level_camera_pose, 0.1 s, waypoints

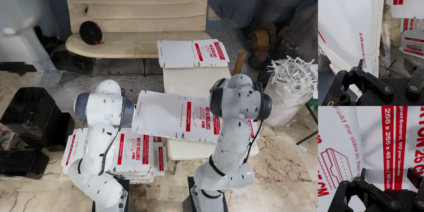R 437 1109 704, -14 99 5, -96 -15 22, 88. L -194 1099 726, 64 70 32, -76 64 11, 88. Camera 1152, 0 82 57, 100 -1 0
R609777426486599505404485522088 L451775432564570532424564511088

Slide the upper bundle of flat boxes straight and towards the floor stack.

R604778429483598503404482520088
